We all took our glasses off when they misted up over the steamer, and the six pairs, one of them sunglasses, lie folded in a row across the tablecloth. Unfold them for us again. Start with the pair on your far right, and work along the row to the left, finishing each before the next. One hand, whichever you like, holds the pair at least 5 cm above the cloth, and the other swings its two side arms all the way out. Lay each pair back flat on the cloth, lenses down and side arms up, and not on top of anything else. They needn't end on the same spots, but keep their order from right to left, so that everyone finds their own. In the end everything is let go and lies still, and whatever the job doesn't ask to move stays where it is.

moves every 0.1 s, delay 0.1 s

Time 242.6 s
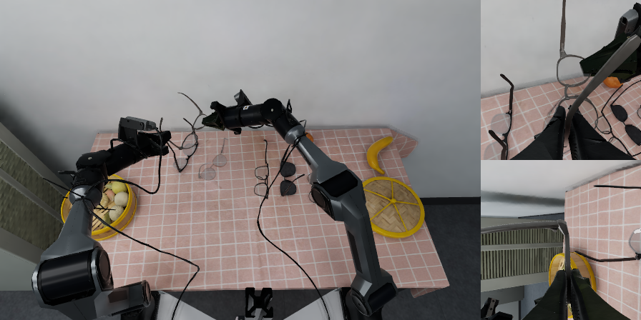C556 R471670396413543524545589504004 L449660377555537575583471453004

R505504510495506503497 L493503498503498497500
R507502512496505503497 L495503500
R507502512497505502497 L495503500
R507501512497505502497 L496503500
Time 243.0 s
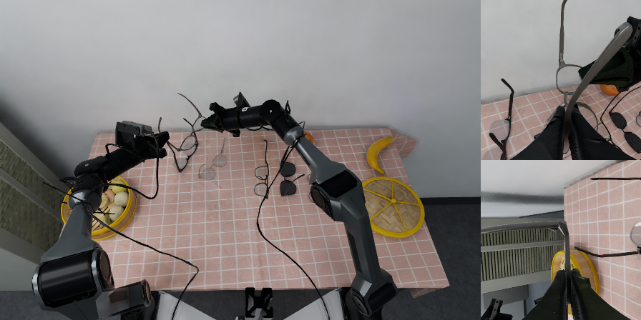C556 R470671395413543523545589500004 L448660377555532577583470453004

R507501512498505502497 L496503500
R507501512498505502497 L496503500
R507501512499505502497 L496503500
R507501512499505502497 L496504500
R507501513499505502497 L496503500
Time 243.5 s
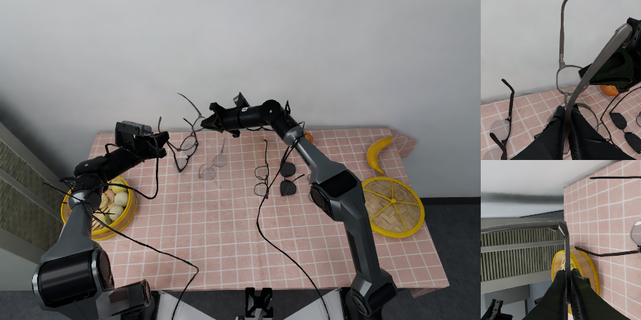C556 R470671395413543523545590499004 L447660377555532577583470453004

R508500513498505502497 L497503500
R508500513498505502497 L497503500
R508500513499505502497 L497502500
R508500513499505502497 L497502500
R508500513499505502497 L497502500
R508500513499505502497 L497502500
R508500513499505502497 L497502500
R508500513499505502497 L498502501
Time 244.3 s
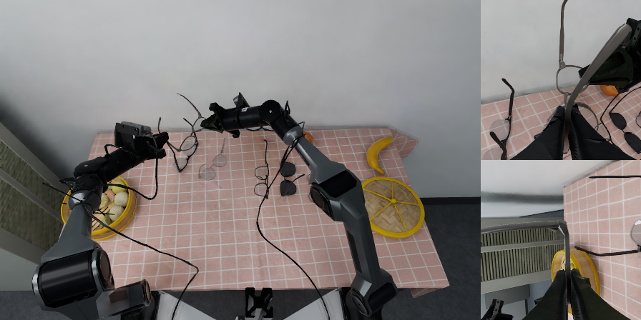C556 R470671395413544523544590499004 L447660376555531577583470453004

R508500513499505502497 L498502501
R508500513499505502497 L498502501
R508500512499505502497 L498502501
R508500512499505502497 L498502501
R507500511499504501497 L499502501
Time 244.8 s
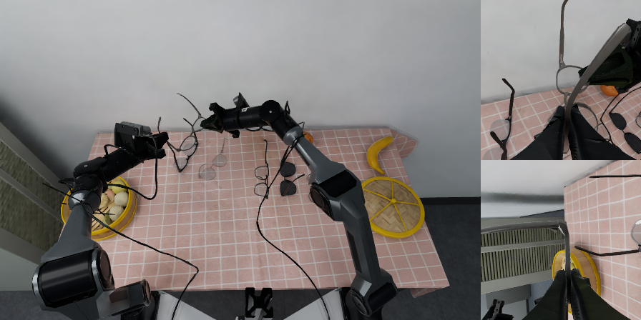C556 R470671395413543522544590498004 L447660376555531577583470453003

R507499511500504501497 L499502500
R507499511500504501497 L499502500
R508499511500504501497 L499502501
R508499511500504501497 L499502500
R507499511500504501497 L499502500
R507499510500504501497 L499502501
R507499510500504501497 L499502501
R507499510500504501497 L499502500
R507499510500504501523 L499502500500500501496
R507499510500504501523 L499502501
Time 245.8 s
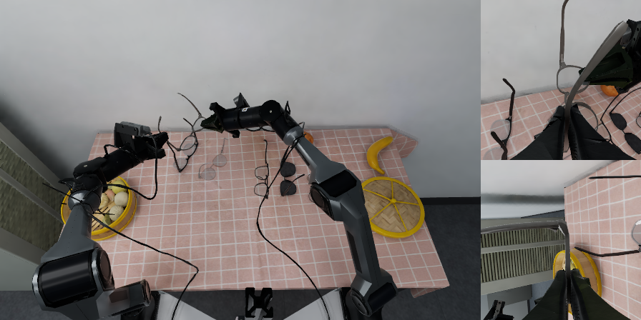C556 R470671396413543523543590497007 L447660376555531577583469453003

R505500507500503500516
R493503492500497499500 L505500500
R485504482499494498500 L506499499
R484504481499493498500 L506499499500502500507
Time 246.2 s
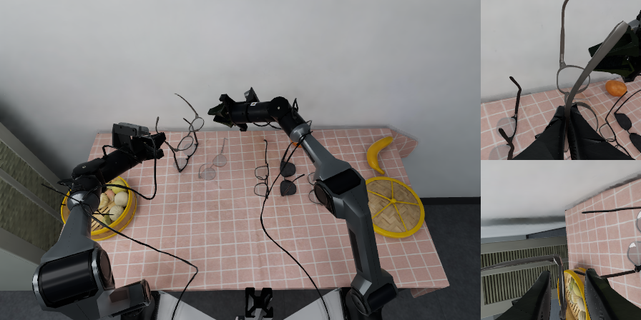C556 R476670404415541532541591494026 L445661377553532578584470455003

R484504481499493498500 L506499500
R494500478500493498500 L506498500
R503495475500493498500 L506498499
R510492472500493498500 L506498499
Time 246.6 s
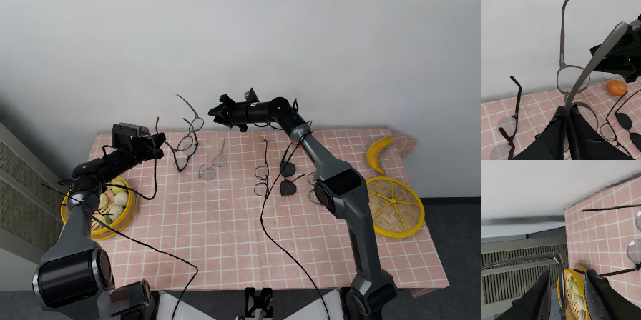C556 R477670403415541532541591493026 L445661377553532579584470455003

R515488473500493499500 L506498500
R516474470504494498500 L494503511501494508500
R514461467507496498500 L481507522501486517500
R514451463510497498500 L470504527503479523500
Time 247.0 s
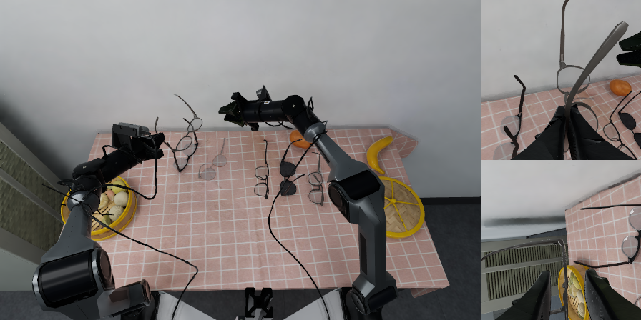C556 R486663400415540534541591494026 L443662378548535580587473459003

R516448462512498498500 L465496529505477526500
R523459462512501495500 L464485525507476526500
R530470462511503493500 L464476522509476526500
R534502467505504489500 L464469516511475523500
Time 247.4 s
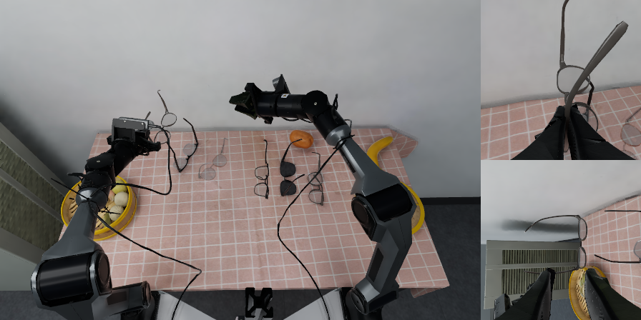C556 R496644391417535543540591503026 L429664386513542590599502485003

R535530474500505486500 L465463512513474521500
R520534482498502488500 L472469506512472517500
R504525488499498492500 L478478501510471513500
R493511489500496495500 L493509495505474502500
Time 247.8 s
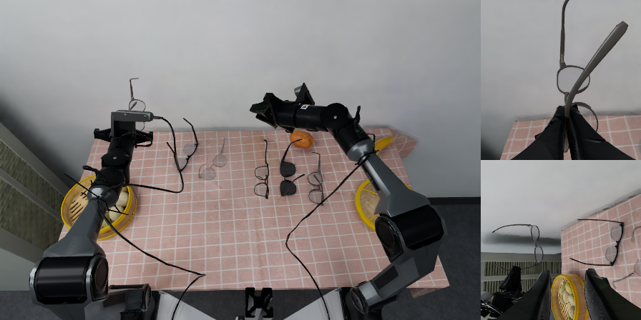C556 R509648386425542551549587500026 L417657389475531592595526516003

R490505489501495496500 L507536493501478495500
R490504488500494497500 L519557490496484490500
R489505488500494497500 L523565489493489488500
R488506488500494497500 L522566486493491488500
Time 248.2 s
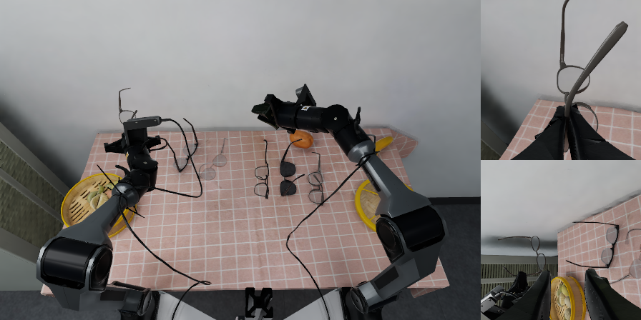C556 R510648387426542553550587500026 L417668385454533583589525539003

R488506488500494497500 L521565483493491489500
R488506488500494497500 L518565482495492491500
R488506488500494497500 L516565482496492493500
R488505488500494497500 L512558489498495496500
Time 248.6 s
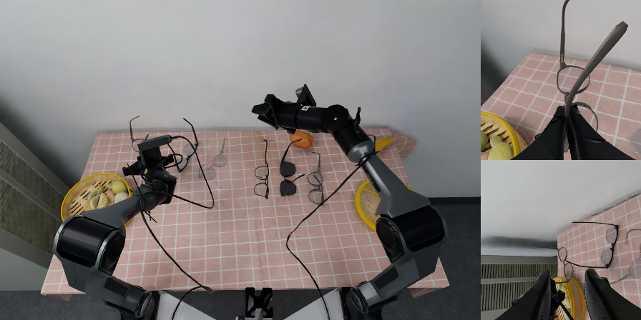C556 R510649387426542553550587500026 L422691379450545574586519547003

R490505489499495498500 L511549496
R493504491499496498500 L510536501
R495504493499496498500 L510527503502503499500
R495504493499496498500 L510514503502503499500
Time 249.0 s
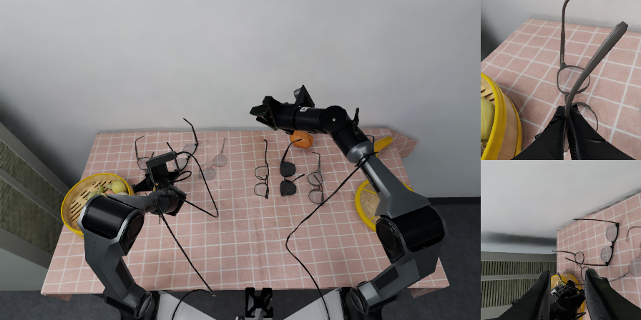C556 R509649386426543552551586501026 L423707376447549570584519551003

R495503493499496498500 L509505503502503499500
R495503494499497499500 L508501503
R495503494499497499500 L508500503
R495503494500497499500 L507500503
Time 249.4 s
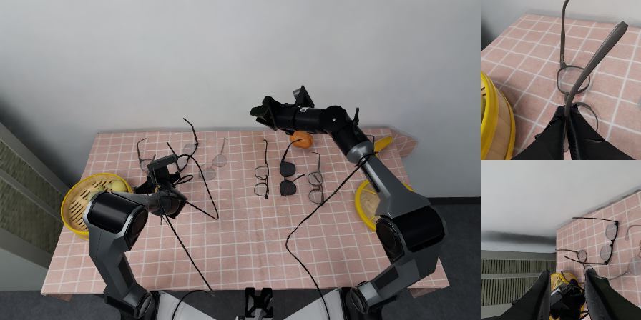C556 R509649385426543551551586501026 L423710376448549570585517550003

R495503494500497499500 L507500503
R495502495499497499500 L507500503
R495501495 L507500503
R495501495 L507500503
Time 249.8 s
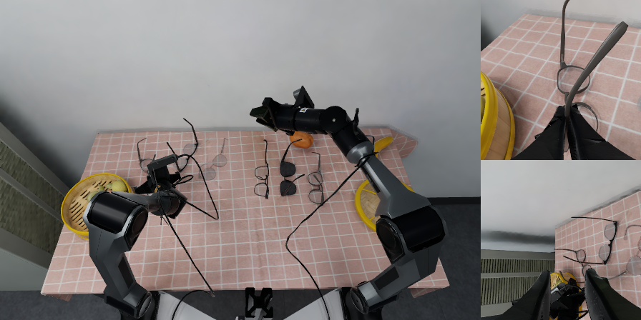C556 R509650385426544551552586502026 L423710376449549571585517550003

R495501495 L507500502
R495501495 L505500502
R495501495 L503499502
R495501495 L502499501
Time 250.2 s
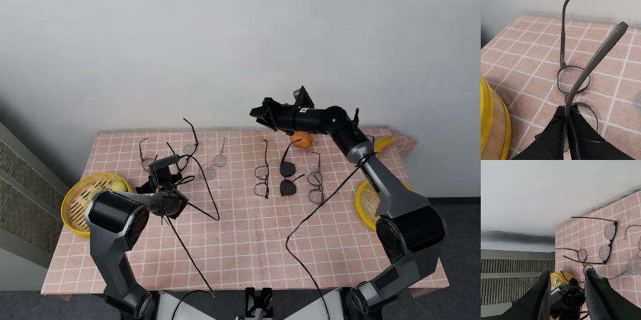C556 R509650385426544551552586502026 L424710376450549571586517549003

R495501496 L502499501
R496500497 L502499501
R497500498 L501499501
R498501499 L501499501
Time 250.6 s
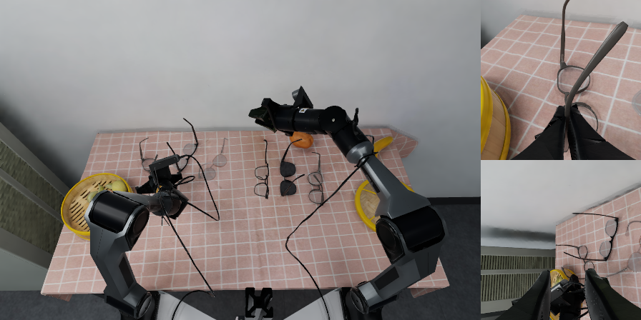C556 R508649384425544549551586502026 L424710376450548572586517549003

hold
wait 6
R515494488501502500500 L501503501
R530487476502505500500 L501505501
R541484464503507500500 L501504501
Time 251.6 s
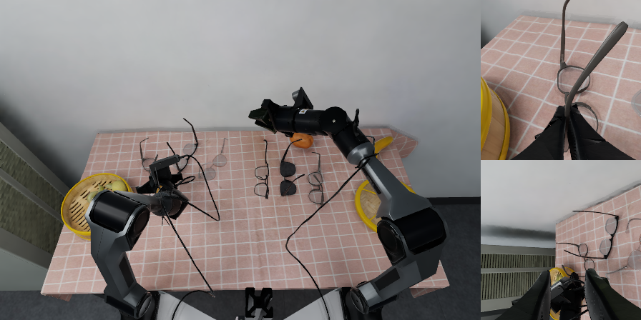C556 R509649381425544549551586502026 L425710376450548572586517549003

R545484460504508501500
R544490457504509501500 L500500500500500500528
R542495455504509501500 L500500500500500500528
R540501453504509501500 L512486484501500500516
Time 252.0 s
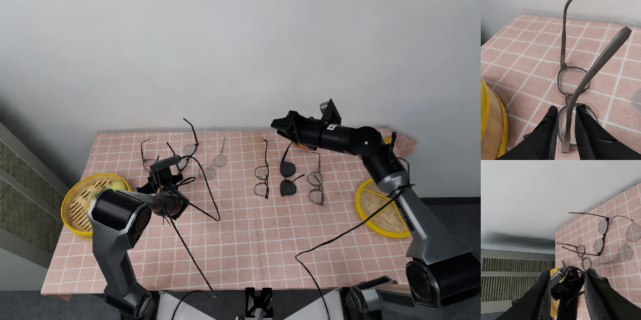C556 R523643368429541557551586501026 L425711376450548572586517549022

R539505453504509501500 L524472468
R536511453504510500500 L515454465504496497500
R532516452504510501500 L499444470508491493500
R520513468503507501500 L479439481512487490500
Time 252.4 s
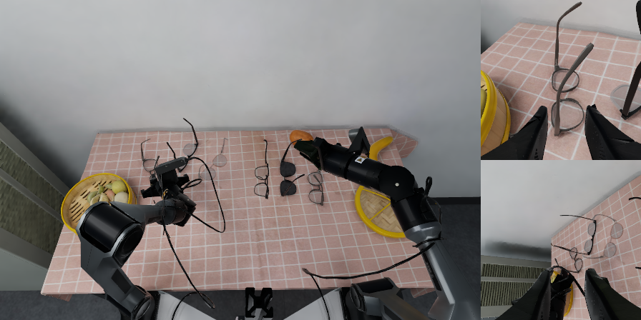C556 R536645351435538566551586501026 L432700370450545574586513549030

R512508486501504500500 L468437489516485488500
R505502498 L462437493518486488500
R504502501 L458436492520486488500
R502503501 L457437488520486489500
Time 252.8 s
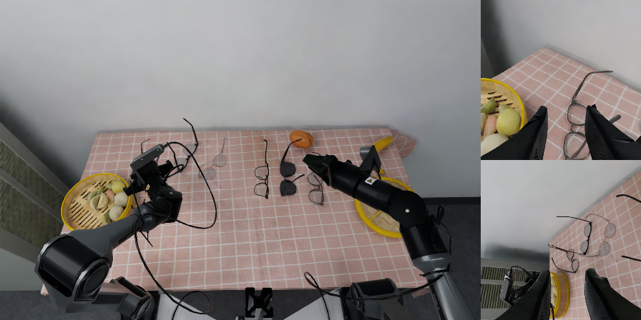C556 R540646345437536569550586501026 L422680366444537574577492563030

R502503502 L456438485520486489500
R502503502 L457440480520487491500
R502503501 L457441476520487492500
R502503501 L459443470520488493500
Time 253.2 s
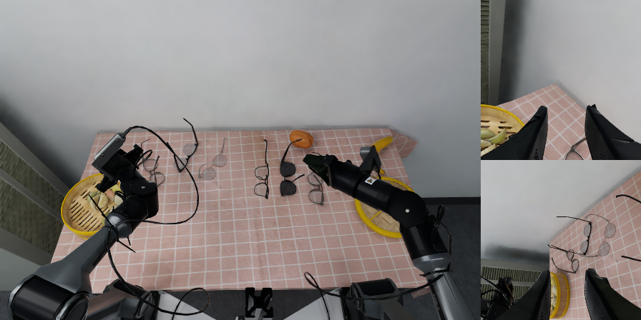C556 R540646345438536569550586501026 L408659361435526572564468570030

R502503501 L460444466520488494500
R502503501 L463446461520489495500
R502503502 L465447458520489495500
R502503502 L468449454520489496500
